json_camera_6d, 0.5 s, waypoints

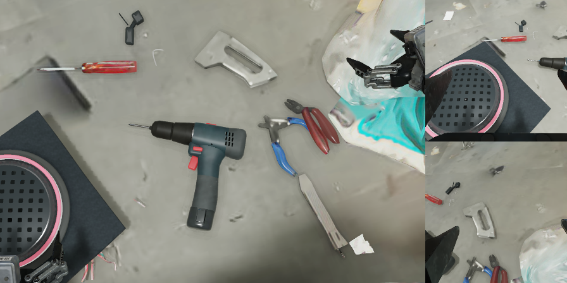R 278 -172 1069, -51 -47 72, 82 -52 24, 101. L -293 142 942, -4 -67 74, 100 -2 4, 101. Camera 1336, 0 -23 -97
{"right": {"position": [0.278, -0.172, 1.069], "rotation": [-0.257, -0.713, -0.653, 0.821, -0.517, 0.243], "gripper": 0.101}, "left": {"position": [-0.293, 0.142, 0.942], "rotation": [0.012, -0.746, -0.666, 0.999, -0.015, 0.036], "gripper": 0.101}}

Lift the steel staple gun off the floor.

{"right": {"position": [0.165, -0.196, 1.238], "rotation": [-0.397, -0.733, -0.551, 0.722, -0.621, 0.305], "gripper": 0.101}, "left": {"position": [-0.293, 0.142, 0.942], "rotation": [0.012, -0.746, -0.666, 0.999, -0.015, 0.036], "gripper": 0.101}}
